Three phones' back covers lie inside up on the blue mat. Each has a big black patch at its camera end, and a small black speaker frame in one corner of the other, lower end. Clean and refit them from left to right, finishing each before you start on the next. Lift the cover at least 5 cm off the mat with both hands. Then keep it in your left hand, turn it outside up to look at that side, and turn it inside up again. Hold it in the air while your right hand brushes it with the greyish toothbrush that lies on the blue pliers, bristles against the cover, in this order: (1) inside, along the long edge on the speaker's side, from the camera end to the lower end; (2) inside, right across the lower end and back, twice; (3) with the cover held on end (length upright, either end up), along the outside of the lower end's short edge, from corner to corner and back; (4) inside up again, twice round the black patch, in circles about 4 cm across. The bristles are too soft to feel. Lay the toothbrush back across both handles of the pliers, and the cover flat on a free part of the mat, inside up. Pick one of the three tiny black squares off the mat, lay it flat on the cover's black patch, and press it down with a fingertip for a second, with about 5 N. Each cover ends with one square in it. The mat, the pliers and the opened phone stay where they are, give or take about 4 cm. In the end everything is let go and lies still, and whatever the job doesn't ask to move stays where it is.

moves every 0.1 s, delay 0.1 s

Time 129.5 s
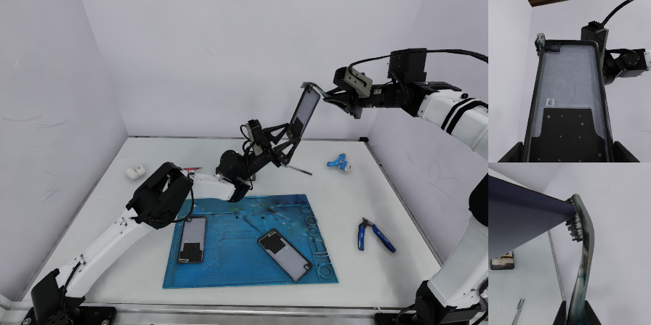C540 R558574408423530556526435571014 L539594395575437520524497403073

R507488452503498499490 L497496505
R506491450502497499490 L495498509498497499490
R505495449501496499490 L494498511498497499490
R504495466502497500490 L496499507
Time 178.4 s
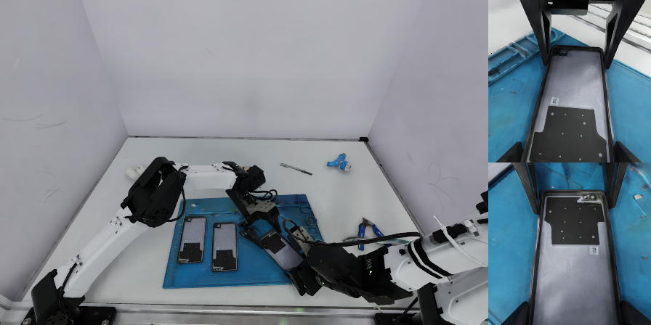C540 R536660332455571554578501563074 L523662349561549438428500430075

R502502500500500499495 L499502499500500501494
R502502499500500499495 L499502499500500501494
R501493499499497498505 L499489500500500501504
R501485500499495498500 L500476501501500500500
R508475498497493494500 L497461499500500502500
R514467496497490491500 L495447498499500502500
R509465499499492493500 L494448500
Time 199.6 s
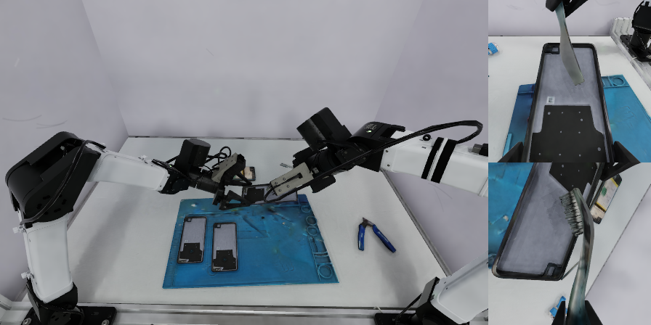C540 R537613368478580556455441567015 L507630366594534495495498400073

R488493512507506503490 L501503501
R487496511506505503490 L500503501
R488498510505505502490 L500504501
R489497509505505502490 L500504501
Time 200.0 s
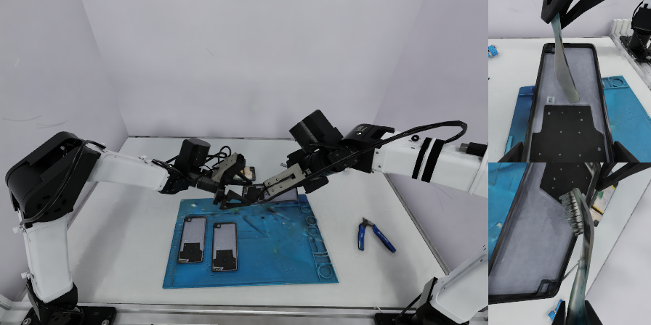C540 R534614369478579557456440567015 L507630366594533495495499400073

R490495509506505502490 L500504501
R490494509506505502490 L500503501
R490495509506505502490 L500503501
R492494509506505502490 L500503501
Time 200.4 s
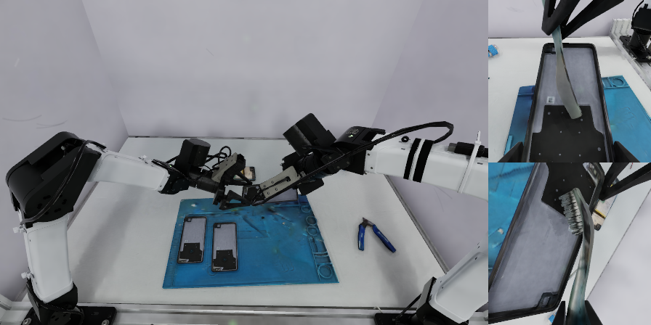C540 R532616369478580556455441567015 L507630366594533495495499400073

R494492509506505503490
R496490509506505503490
R496489509507505503490
R497490508506505503490
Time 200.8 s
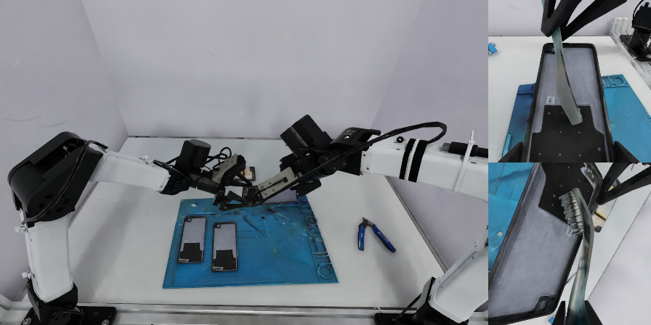C540 R531617369478580556455441567015 L507631366594534494495498400073

R497490508506505503490
R497491507505504502490
R498493506504503501490
R499495504503502501490
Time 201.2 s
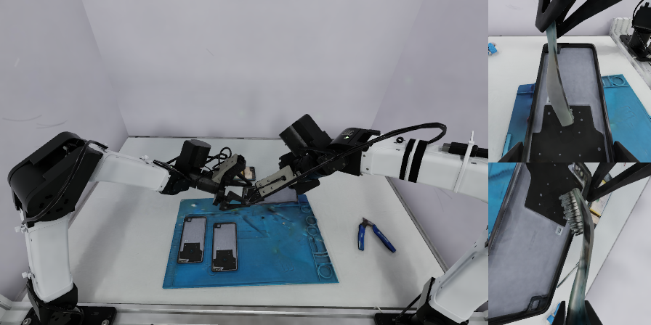C540 R530615371479578559458438566015 L507631366594534494495498400073

R500499502
R501502500
R501503499
R501504498
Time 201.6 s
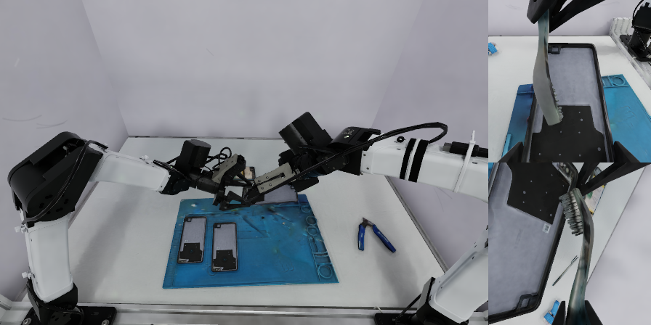C540 R530613372479576562460435565015 L508631367594533494495498400073

R501504498
R501503498
R501503498
R501503498
R501503498
R501503498
R491512505503505501490
R481521511507510503490
R479524514509512504490
R484528507504507501490
R492522500500502499490
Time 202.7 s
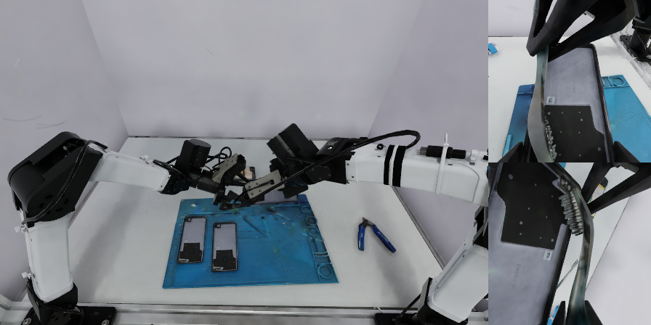C540 R524620373481574565463433565015 L508631367594533494495498400073

R511505500501502501490
R529498500501503501490
R532496500501504501490 L500498500
R542493497500504500490 L501496501
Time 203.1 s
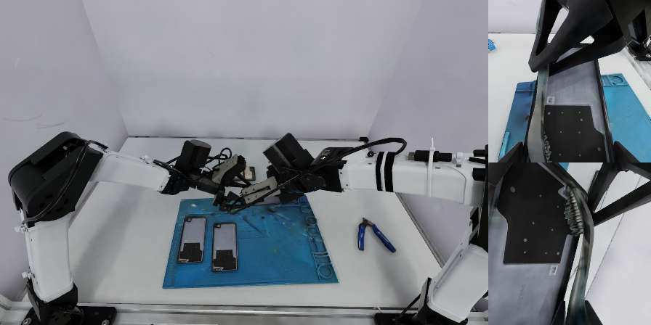C540 R524623373481572567465432564015 L507632366594535494495496400073

R547493497500504500490 L501496501
R541494495 L501496501
R544494493499502499490 L501496501
R544494492499502499490 L501497501
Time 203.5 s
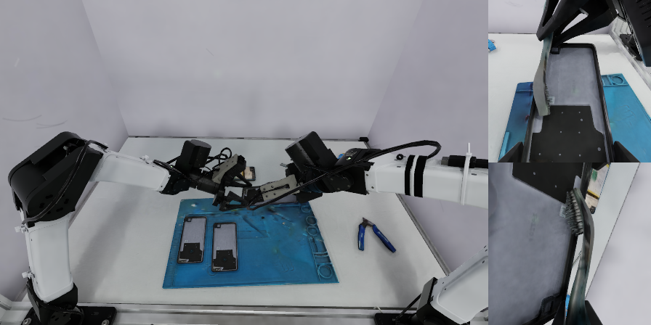C540 R536621372483571568470430565015 L507631366594534494495497400073

R538497491 L500498500
R542497492499502499490 L500498500
R544498493498503499490
R535500494
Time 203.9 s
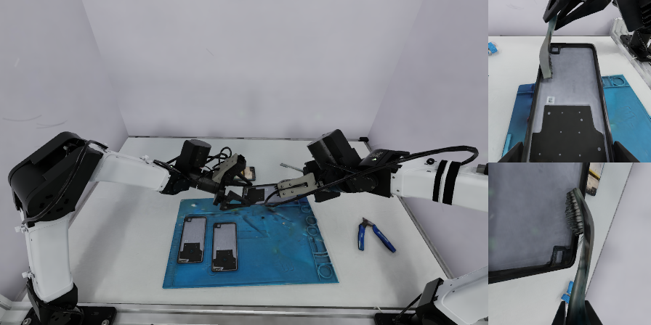C540 R547619371485570570474429566015 L508631367594534495495498400073

R524502480498504498490
R511506465498505497490
R508507466498505497490
R507507460498504497490
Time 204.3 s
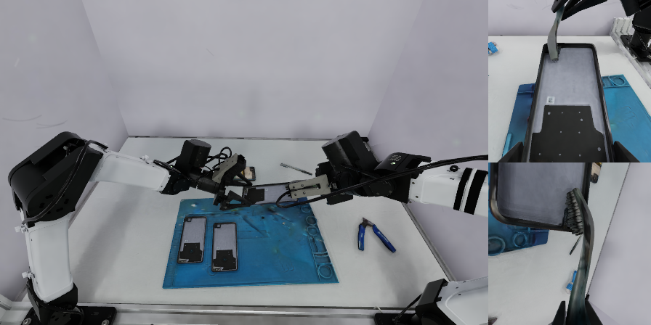C540 R552618367486570570477429566015 L508631367594534495495498400073

R509505461498503497490
R510505465499503497490
R505502489499499497490
R502500517500497498490
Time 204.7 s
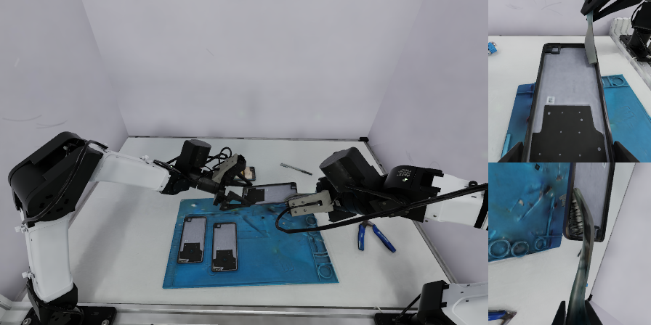C540 R551617356485570570476429566015 L508631366594533494494497400073

R495499533500493499490 L500500503
R493498529500493499490
R496497532500494498490
R501496534500496498490
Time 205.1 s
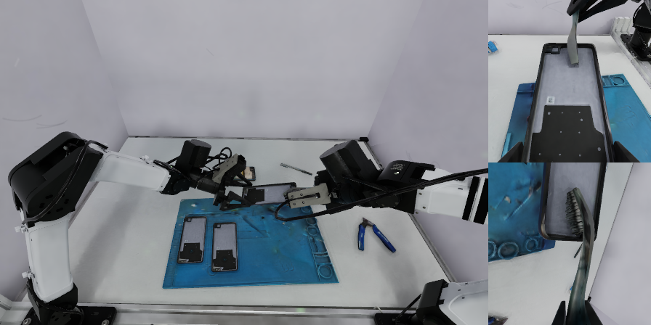C540 R551618363484570570476429566015 L508631367594534495495498400073

R505496536500499498490 L500498499
R509498512500502498490 L500498499
R510500484499503497490 L500498499
R513503464498506496490 L500497498
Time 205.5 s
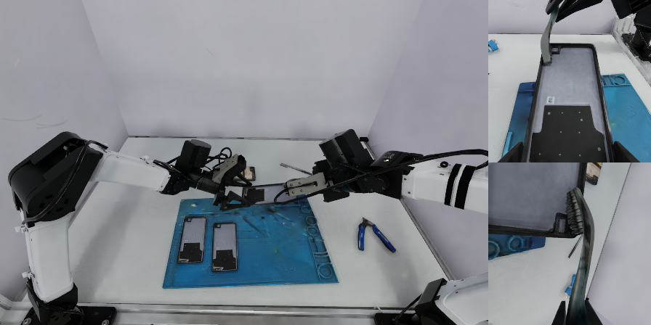C540 R552619371486570570477429567015 L507631367594534495496498400073

R512503453498505496490 L500498499
R511504449498504497490
R511505459498503497490
R507503488499501498490
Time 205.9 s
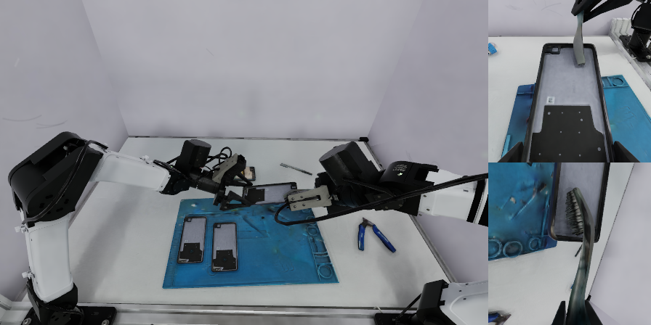C540 R550617358485570570476429566015 L508631366594533494494498400073

R503500517501499499490
R496500533501495499490 L499502503
R498501543499494498490 L499502502
R500501546497492496490
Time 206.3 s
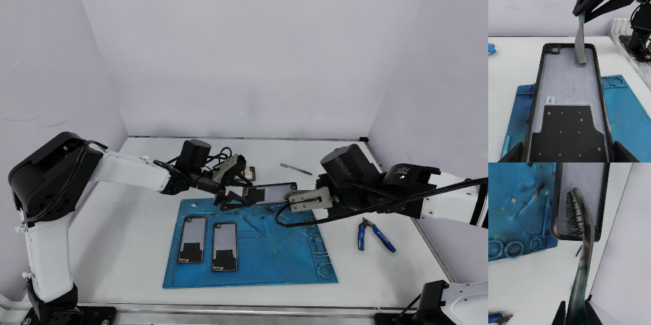C540 R551618361485570570477428566015 L508631366594534494495498400073

R502500536496493495490
R507485523499496495490 L505494504501500496490
R511471510501498495490 L509489509502498492490
R512470504502500496490 L510489510502498492490
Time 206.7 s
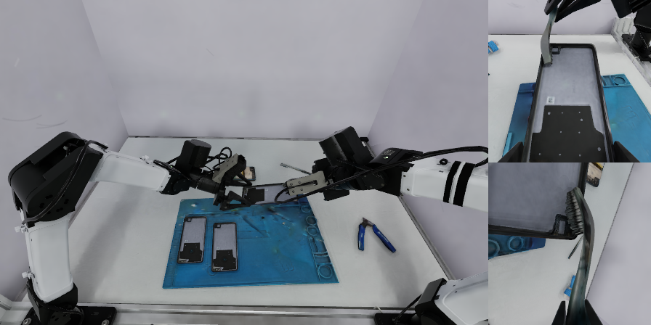C540 R552617372485571569474430567015 L508631367594533496496498400073

R516458512505498505490 L516481518503496486490
R521449519507496512490 L520476525504494481490
R526445524507494517490 L523476529504493479490
R524444524508491518490 L524477530504493479490
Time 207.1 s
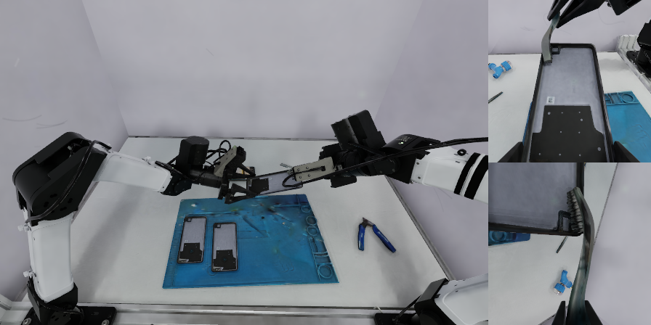C540 R556608377482568571479427565015 L511624371598521500500502400073

R515452519507488517490 L520482525503493482490
R512455520507487517490 L519484522502493482490
R512456521506488517490 L519484522502493482490
R512457522505489516490 L520484521501492482490
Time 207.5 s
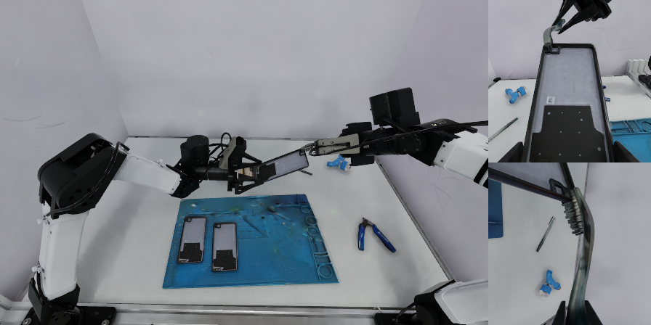C540 R565597384469561573491422562015 L517617378600503505505506400073

R508457525505488517490 L521485522500492481490
R504458524504486519490 L521488522499491480490
R499463518504487517490 L518494520498492484490
R496460517503485520490 L519496521496492483490
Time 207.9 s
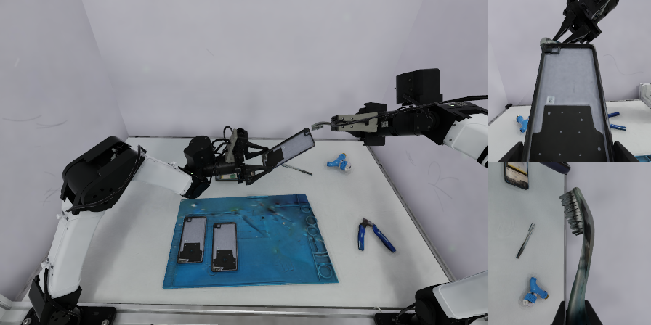C540 R571587394457554573501420560015 L522609383598484508510509401073

R492457517503484523490 L519494522496492481490
R488452519501484527490 L522490524496491477490
R486452519499485530490 L523493524495491476490
R482456517499488528490 L521494522494492476490
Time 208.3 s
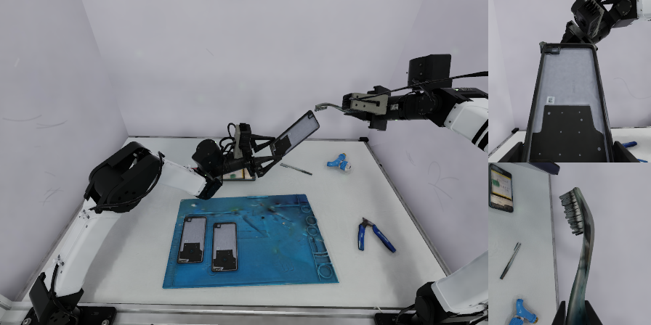C540 R572579401442544568510421560015 L528603388593465511515509402073

R482458517499491525490 L519492521494492476490
R482464513499493521490 L515494520493493478490
R483468509499495518490 L512498519492494481490
R483473504499495515490 L510504518491494485490
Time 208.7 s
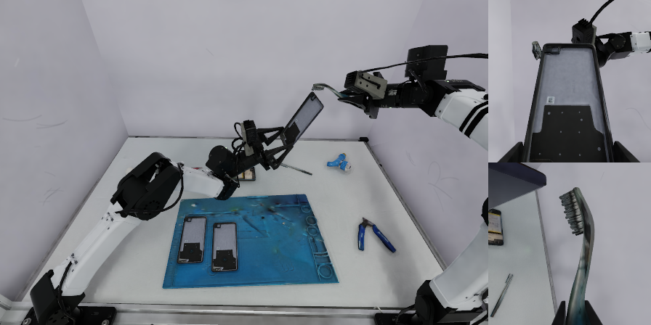C540 R567572408430533564524427564015 L534595391582444513520507402073

R485476501499495513490 L509510518490495488490
R485478500501495509490 L509514516491496491490
R487481499502495505490 L509516513492497494490
R488483499503496502490 L510518511492497495490
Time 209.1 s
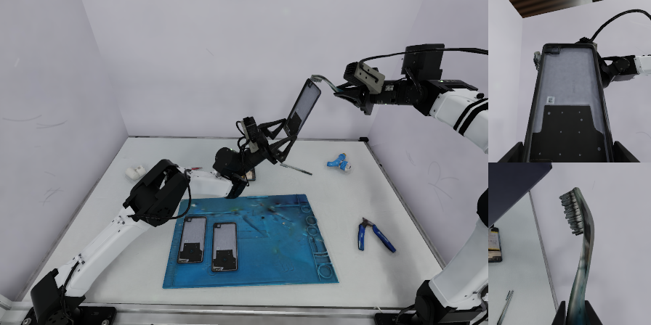C540 R564569409427528562530431566015 L536589393573433514523505403073

R489484499503496500490 L511519510493498496490
R491487499502497500490 L511519509493498497490
R494490499502497500490 L511524510492498499490
R497494499 L510528511491498502490
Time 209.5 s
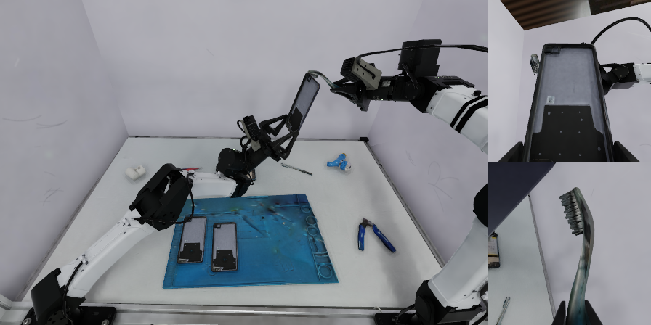C540 R562567410425526561529430565015 L536586393568428513523505403073

R499494499 L510529512490498502490
R499494498 L510529512490498503490
R499494498 L510529511490498503490
R499493498 L510529511491498503490
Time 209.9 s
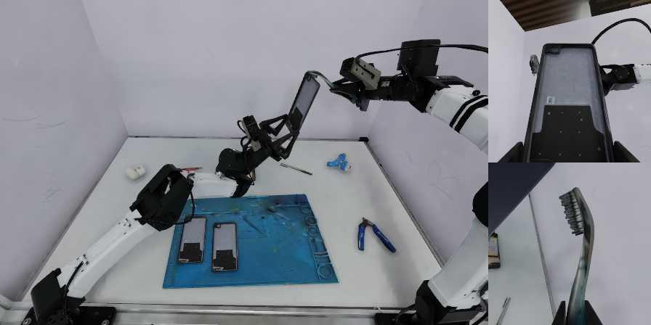C540 R561567410425526561529430566015 L536586393568428513524505403073

R499494498 L509528510492498503490
R499495498 L508522509493499503490
R499498498 L504510506496499502490
L500498502
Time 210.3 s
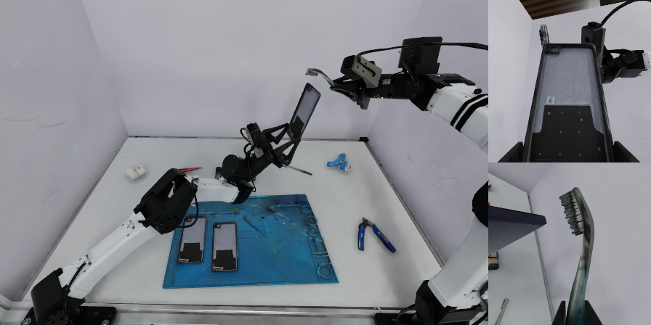C540 R561565410425526561529430565015 L539595396570431520525498403073

L498491499
L497491498
L498491497
L498491497
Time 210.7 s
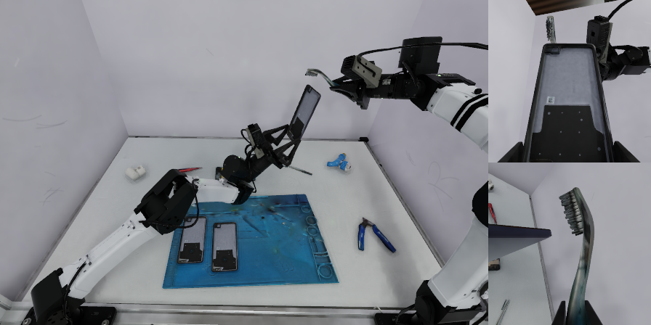C540 R561565409424526560528430565015 L539595397570432521526496403073

L498492497
L498492497
L498492497
L498492497
L498492497
R499506501500499501490 L498492497
R497512501501498502490 L498492497
R497517501 L498493498
R497522500499500501490 L498494498
R498519500 L499498499
R499511500499501501490
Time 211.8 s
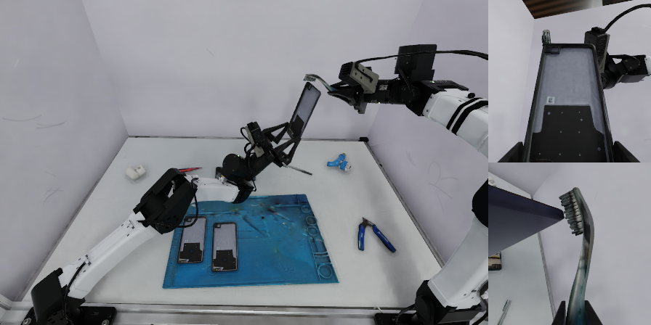C540 R560569410423525559527430566015 L539593396569431520526497403073

R502506488 L501503501
R506503476 L501504501
R509504463 L500504502
R510499454 L500502502
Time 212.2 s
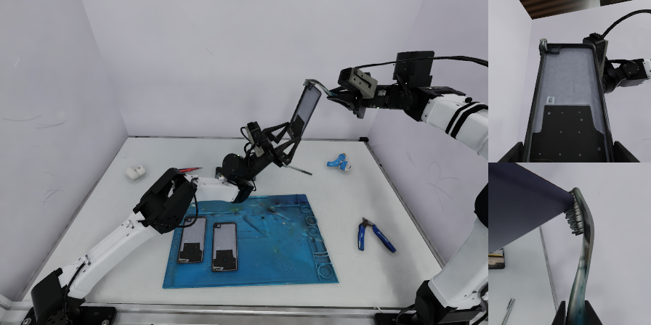C540 R561572408423525559528431566015 L539593395570431518524499403073

R509501451 L498502506
R512504454 L498502506
R511505471 L499502505
R508506485 L500503503
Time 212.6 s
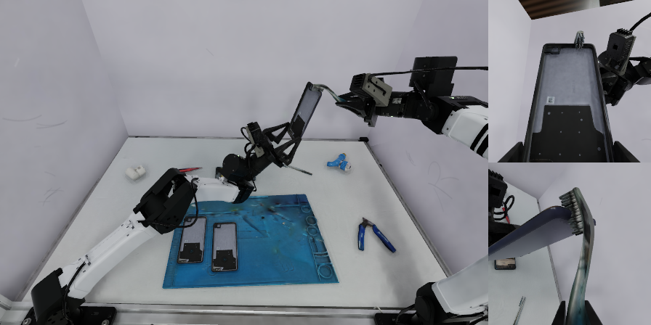C540 R563570395423524559528430565015 L539593395569430519525498403073

R500506509 L501503502
R496508525 L501503501
R493507536 L501503501
R491504540 L501503500
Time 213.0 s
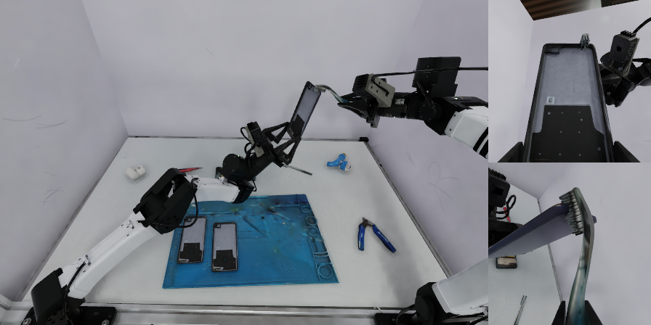C540 R563570397423524558528430566015 L539593395569430520525498403073

R490501537 L501503500
R490499536 L501502499
R494500524 L501502499
R497500512499502501490 L501502499
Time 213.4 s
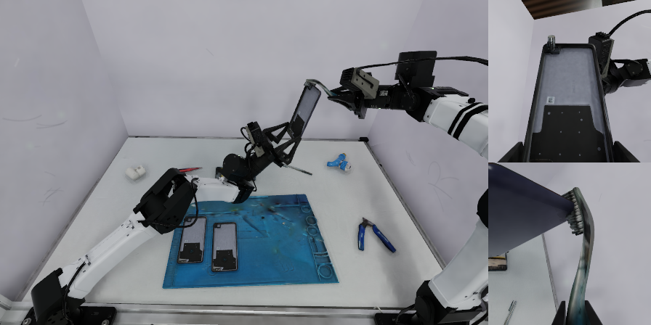C540 R560572409422525557527430567015 L539593396569431520525497403073

R507493498500502500490 L497505498500501505490
R514484492502502499490 L493508497501501509490
R522485489505503494490 L488514493501502516490
R528486487508503489490 L482508489503502519490
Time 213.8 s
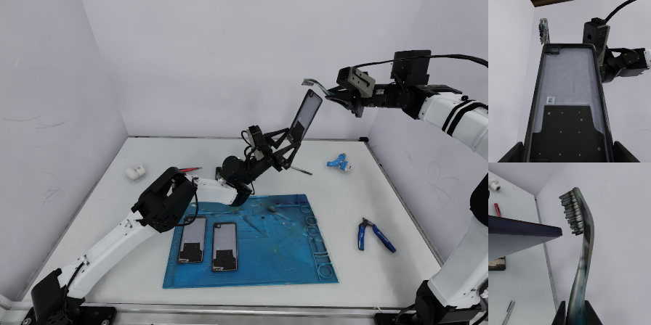C540 R560572410422526557526431567015 L539600395575437523525495403073

R530496481510503483490 L477506485505503521490
R526503475510503479490 L477506482506505523490
R516510468510503476490 L479514479505507524490
R510518464509504475490 L481524478503508527490
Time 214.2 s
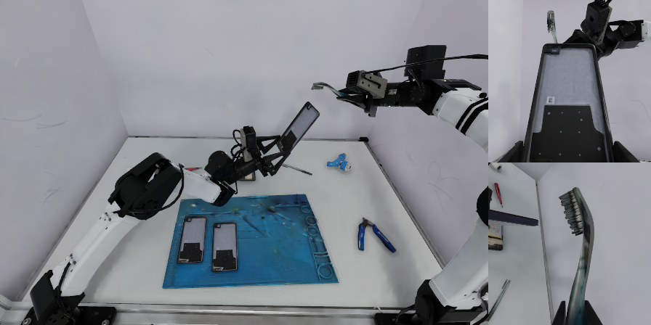C540 R567571407427531560517423561015 L532604392587455521523499403073

R502530462506506474490 L481529478502508527490
R495538463505507474490 L481530478501508526490
R493533472503507478490 L485522483502507520490
R494533475503508480490 L486520483501507517490
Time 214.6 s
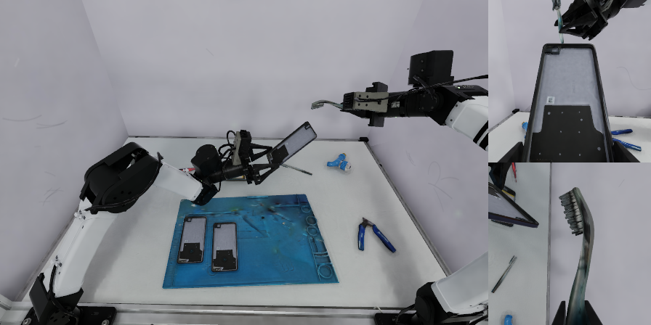C540 R566577396436542564500416555015 L525612386596479516517503401073

R496533478503509481490 L487520483501507517490
R495539474502510481490 L484524481500508518490
R497526481503508486490 L488517487500506513490
R495521483504508487490 L488514487501506512490
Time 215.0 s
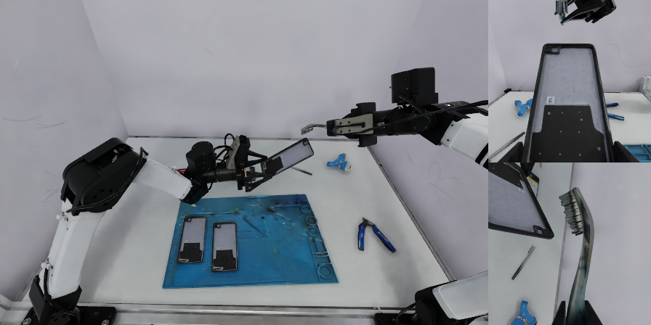C540 R560587387445552565487417555015 L521617381599495511511503401073

R494520485504509487490 L488517486500507512490
R488528480503510485490 L485523482499507515490
R490523482503508488490 L487517485499507511490
R492522485503511488490 L487515485499507511490
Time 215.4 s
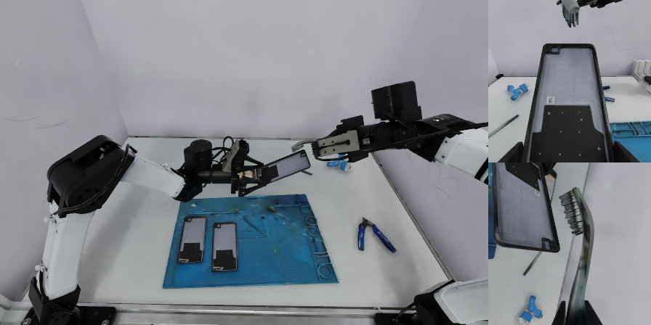C540 R554594380453558566476419554015 L517622378600507507507503400073

R493521487503513487490 L486516483499507512490
R489525485503515485490 L483521480498508514490
R492521487502512489490 L486516483498507510490
R493523490500513489490 L487512484499507509490
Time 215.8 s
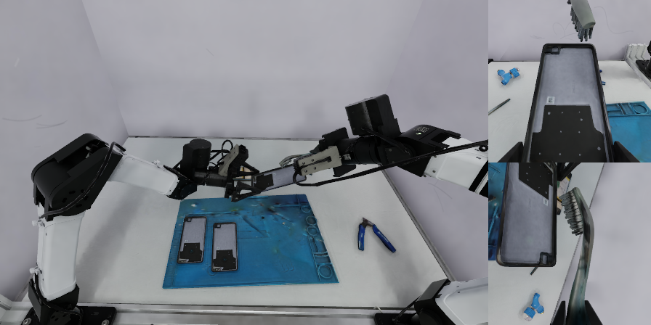C540 R545599373461561569467421552015 L514626374598518503503502400073

R492526491499513489490 L487512484499506508490
R485528488498513487490 L486512483498506509490
R484521487499510489490 L488507484499506507490
R490514493501511494490 L491505488499506505490
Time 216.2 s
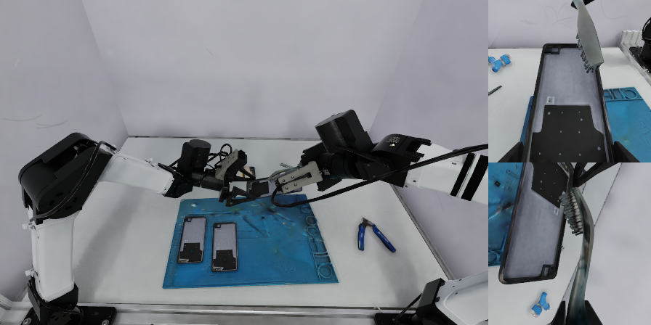C540 R538607368471567568459427554015 L510629370596527500500500400073

R495507499503511498490 L493505490499506503490
R497506501503510500490 L495506491498505503490
R495506500502509501490 L496504492499505502490
R494504500502507501490 L497501492499505501490
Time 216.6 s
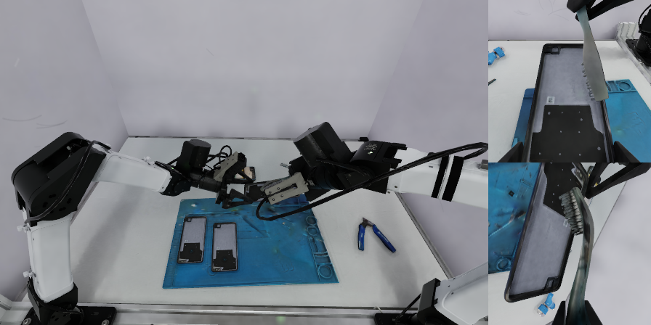C540 R534611365477569568457430557015 L509630368595532498498499400073

R495502502503507502490 L498499493500504500490
R497500503504507502490 L498497494500504499490
R497498503504507503490 L499496494500504499490
R496498503504506503490 L499496494500504499490
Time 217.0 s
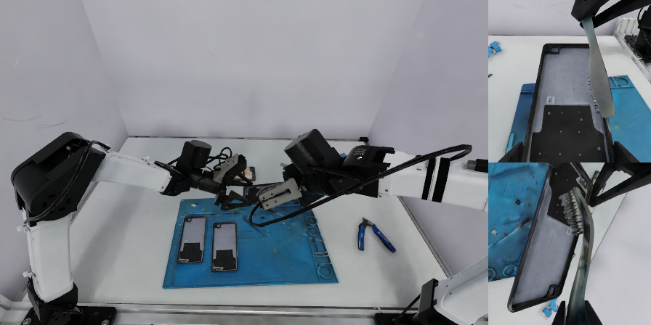C540 R531614364478570568457431558015 L508632368594534497497498400073

R496499503504506503490 L499497493500504499490
R497498504504506502490 L499496494500504499490
R500497505504506502490 L500495494501504498490
R502495506504506502490 L500496495501504498490
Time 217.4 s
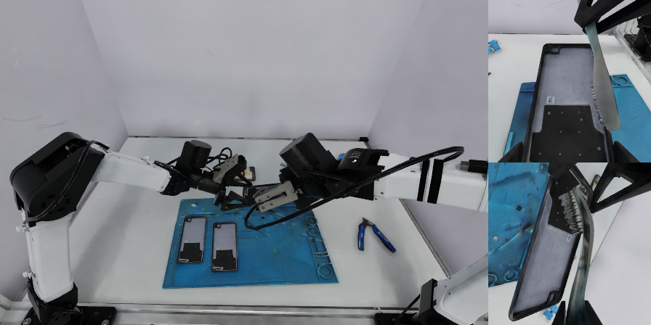C540 R529615363478570568458431558015 L508632367594534497497498400073

R503493506504506502490 L500496495501504498490
R503493506504506502490 L500496495500504498490
R503493506504506502490 L500496496500503499490
R502494505504505502490 L500497498
